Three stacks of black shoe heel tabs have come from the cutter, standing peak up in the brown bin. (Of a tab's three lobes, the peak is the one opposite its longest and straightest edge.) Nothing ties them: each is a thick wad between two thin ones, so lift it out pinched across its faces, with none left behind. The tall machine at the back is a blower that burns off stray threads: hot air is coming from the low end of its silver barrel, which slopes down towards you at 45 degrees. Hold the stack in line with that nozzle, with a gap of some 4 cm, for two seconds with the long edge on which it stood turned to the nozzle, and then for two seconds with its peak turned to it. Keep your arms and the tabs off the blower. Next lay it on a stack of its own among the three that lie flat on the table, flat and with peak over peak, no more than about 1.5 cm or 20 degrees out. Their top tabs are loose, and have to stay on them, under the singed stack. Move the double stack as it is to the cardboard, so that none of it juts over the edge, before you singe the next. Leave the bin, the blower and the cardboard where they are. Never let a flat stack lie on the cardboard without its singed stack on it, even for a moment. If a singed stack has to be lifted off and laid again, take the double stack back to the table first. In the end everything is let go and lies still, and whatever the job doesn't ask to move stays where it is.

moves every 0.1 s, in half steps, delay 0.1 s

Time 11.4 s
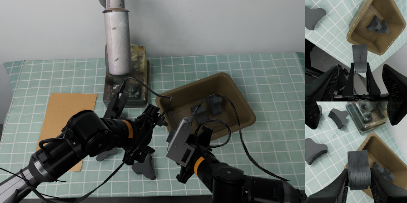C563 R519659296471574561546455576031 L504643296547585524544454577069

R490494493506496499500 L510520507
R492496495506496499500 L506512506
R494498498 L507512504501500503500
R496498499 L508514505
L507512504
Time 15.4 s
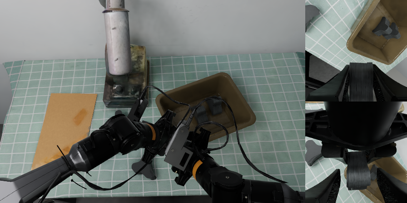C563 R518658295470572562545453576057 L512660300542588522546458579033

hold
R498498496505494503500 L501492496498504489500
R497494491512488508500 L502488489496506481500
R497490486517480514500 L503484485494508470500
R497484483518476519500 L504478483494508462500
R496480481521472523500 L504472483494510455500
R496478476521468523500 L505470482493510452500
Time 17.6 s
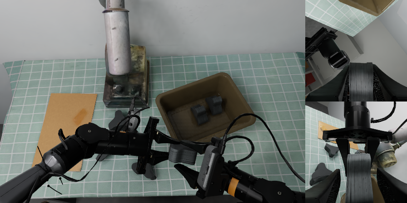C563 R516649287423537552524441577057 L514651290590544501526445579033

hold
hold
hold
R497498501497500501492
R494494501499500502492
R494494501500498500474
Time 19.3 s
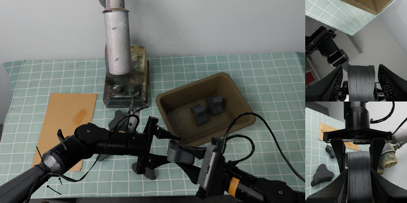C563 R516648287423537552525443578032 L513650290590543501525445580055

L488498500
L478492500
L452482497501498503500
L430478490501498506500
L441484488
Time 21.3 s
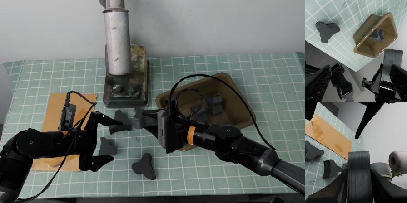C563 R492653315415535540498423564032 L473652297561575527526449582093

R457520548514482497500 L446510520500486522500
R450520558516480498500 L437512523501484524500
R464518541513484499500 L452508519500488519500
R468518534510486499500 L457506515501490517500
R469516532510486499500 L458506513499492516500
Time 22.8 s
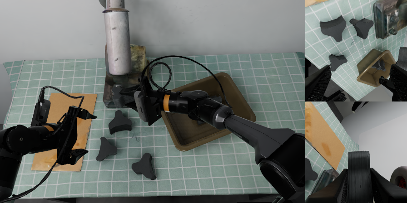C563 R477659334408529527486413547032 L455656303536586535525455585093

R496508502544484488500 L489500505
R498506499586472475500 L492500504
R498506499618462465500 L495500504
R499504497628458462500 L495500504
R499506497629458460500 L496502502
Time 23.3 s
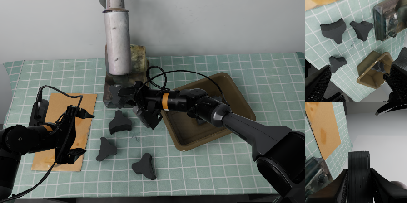C563 R476658336408529525468406490032 L454655303535586536525454585093

R499506497629458460500 L496502502
R499506497587472473500 L497502501
R501506498543486485500
R500506500513496494500
R500506500
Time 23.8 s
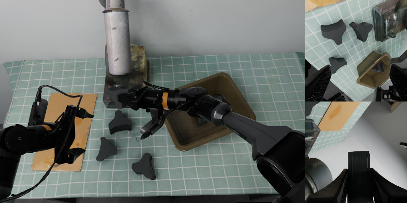C563 R475657336408530524461434436032 L453655303534587536525454586093

R500504500
R500504500
R500504500
R500504500
R500504500
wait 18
R500500500458512513500
R500500500417526524500
R499500497387536534500
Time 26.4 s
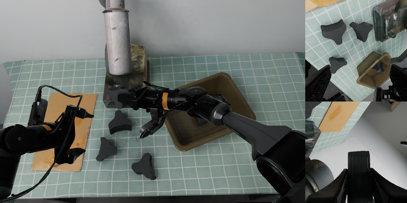C563 R476658336408531524461422451032 L453655303534587536525455586093

R499498497375538538500
R500498500371540540500
R500496500371542540500
R498498499371540540500
R500498500371540540500
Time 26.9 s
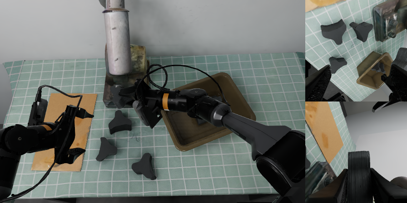C563 R476660335408530526482410541032 L453655303534587536525455586093

R500496500374540539500
R498496499374542539500
R498496496372542538500
R498494496374540539500
R499490497373540541500
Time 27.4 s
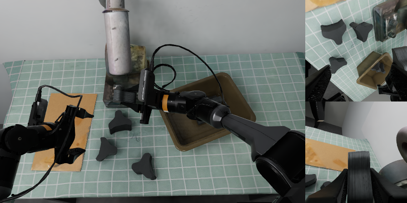C563 R476662334409531528522478595032 L453655303534587536525455586093

R499488497375540540500
R499488497374540539500
R499486494375540540500
R499484494418526527500
R499482494461512515500
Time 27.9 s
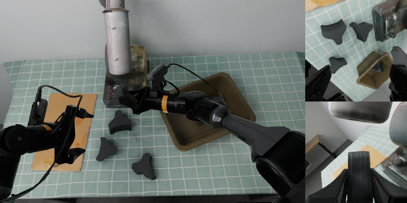C563 R475662332410532529543557570032 L453655303534587536525455586093

R498484496492502504500
R498482496
R498482496
R498482496506498502500
R498484496
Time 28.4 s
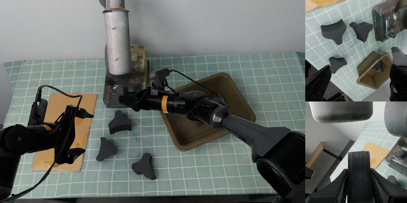C563 R475661332410532528543566561032 L453655303534587536525455586093

R498488499
R498492499
R499496502
hold
hold
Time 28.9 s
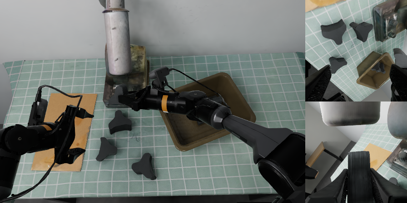C563 R475659332409531528542565563032 L453655303534587536525455586093

hold
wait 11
R498504492496502502500
R498508484491504506500
R498518470481506511500 L508500503
R499524454472508517500 L517500504
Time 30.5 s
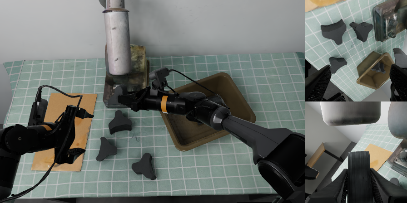C563 R475660330409530529542569559033 L453655303534587536524455586093

R497524443466510523500 L539500506
R496522437465512525500 L559500512499500502500
R496520440465514525500 L569500514
R496516447469514522500 L567498515
R499512458475512520500 L558498514502498501500
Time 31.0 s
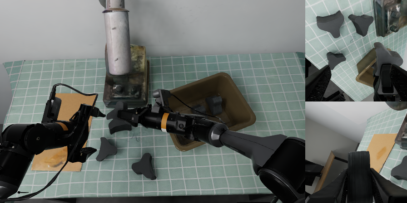C563 R474666319408525531536586537033 L464656304533588533525458587093

R500508464479510517500 L549496513
R501506469483508515500 L540496512
R501506472487506513500 L534498510502500501500
R501504477489504510500 L529498507
R500504478490504508500 L526498508
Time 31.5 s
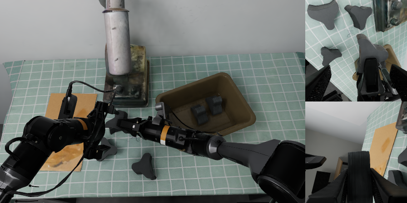C563 R473667313408520534530592524033 L472656306532589532525459588093

R502504482493504507500 L522498507
R502506482493504507500 L520498506
R502506482493502507500 L520498506
R502508479491502506500 L523496505
R503508485493502503500 L518496505
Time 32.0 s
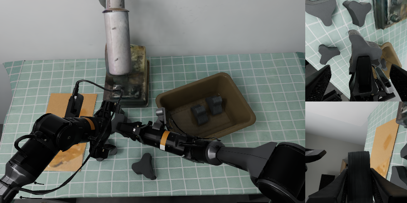C563 R473667311408518536526595519033 L475656306531589532525460588093

R502508489 L511496505
R502506494 L507498504
R502504494 L505498503
R503506495 L505498503
R503506495 L505498503
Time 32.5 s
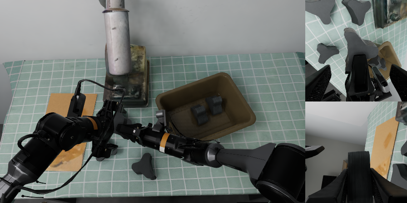C563 R473668310409518536526595517033 L476656307531589533525459588093

R503504495 L504498501
R502502497
hold
hold
hold
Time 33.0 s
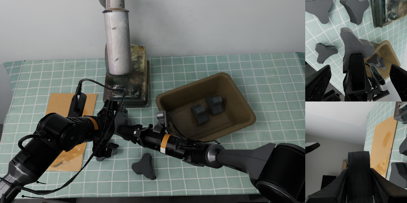C563 R473668310409519536526595517033 L476656307532589533525458587093

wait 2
L498506503495500504500
L497512508491500506500
L495526516481502514500
L490538519474504519500
L490544519475504520500
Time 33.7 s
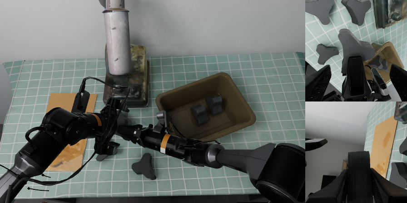C563 R473668310408519536526595517033 L477659309527593526528466590093

L490544515480502516500
L492538512486500510500
L493522507491500506500
L496518507
L497516505
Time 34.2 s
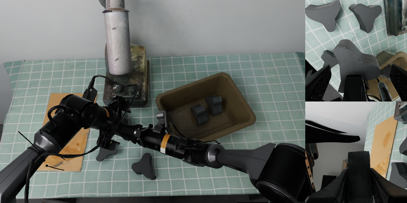C563 R473668310408519536526595517033 L477666312521596517531477592093

L498518506
L499520504
L498522503
L497522501497500501493
L499522502497500501493
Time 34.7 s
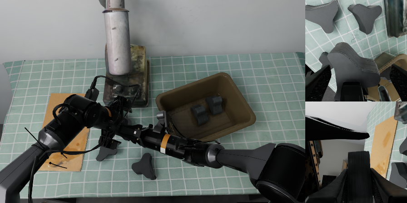C563 R473668310408519536526595517033 L477669313521596517531477592090

L498516499
L497510498
L497506498497500501463
L498506496497500501463
L498506496497500501478
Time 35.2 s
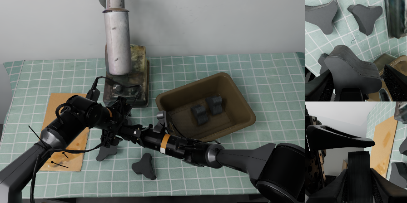C563 R473668310409518537526595516033 L477671313520596517532477592057

R498500496 L498504499500500500494
R498500496 L498504499500500500494
R498500496 L498504499500500500494
R498498496 L498502499500500500504
R497498498
R497498498
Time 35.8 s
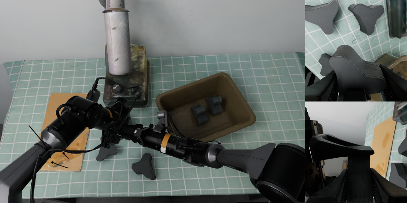C563 R474669310409519537526595516033 L477671313521596517532477592056

R497498498
R497496498
R497496498
hold
R498496499
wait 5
R498498499502498501517
R498498499502500501517
R502500501499500502510
R506506506
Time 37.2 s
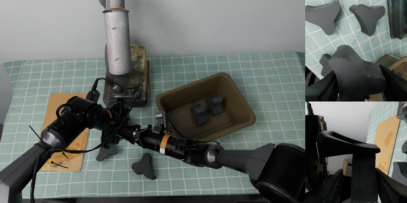C563 R472668309408517535525595519048 L477672313520597516532478592056

R506506509
R506506509
R514504504 L493500503
R521502497 L486502507
R544500488 L469504511500502500500
